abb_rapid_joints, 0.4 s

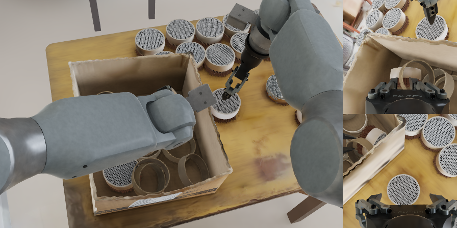R joints -131 -82 49 27 86 -28 -75, 708 -205 120, 8 14 -99, 86 -50 0, 101. L joints 118 87 -75 -84 -117 34 -22, 659 -45 118, 64 -7 -77, -70 -49 -53, 26. Camera 169 3 870, 51 -5 -86, -1 -100 6
T_ROB_R: MoveAbsJ [-131.1,-81.8,48.7,27.4,85.8,-28.1,-74.8], vmax, fine, tool0;
T_ROB_R: g_MoveTo 101.0;
T_ROB_L: MoveAbsJ [117.6,86.7,-75.3,-84.4,-116.8,34.3,-22.3], vmax, fine, tool0;
T_ROB_L: g_MoveTo 26.0;

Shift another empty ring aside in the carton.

T_ROB_L: MoveAbsJ [118.5,87.9,-73.9,-82.5,-116.6,33.2,-21.2], vmax, fine, tool0;
T_ROB_L: g_MoveTo 25.4;
